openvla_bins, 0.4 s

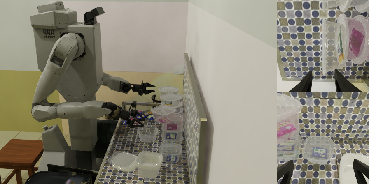R 25 182 1665, 93 38 3, -11 32 -94, 89. L 117 -24 2097, 99 5 -14, 0 94 34, 34. Camera 996, 0 -94 -34

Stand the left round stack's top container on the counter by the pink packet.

128 128 128 128 128 128 252 130 127 128 128 128 128 95
